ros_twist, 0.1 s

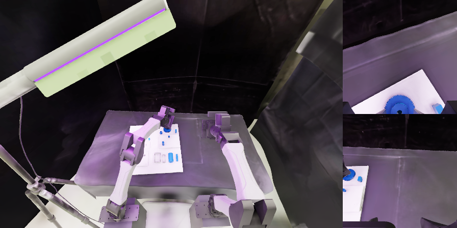R 335 -255 224, 75 -1 -66, -2 -100 -1, 74. L 530 -7 51, 60 -29 -75, -44 -90 0, 45. Camera -102 -9 882, 67 -3 -74, -3 -100 1

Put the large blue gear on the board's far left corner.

right_twist: {linear: {x: 0.000, y: 0.000, z: 0.000}, angular: {x: 0.00, y: 0.00, z: 0.00}}
right_gripper: {position: 0.074}
left_twist: {linear: {x: 0.000, y: 0.000, z: 0.000}, angular: {x: 0.00, y: 0.00, z: 0.00}}
left_gripper: {position: 0.045}
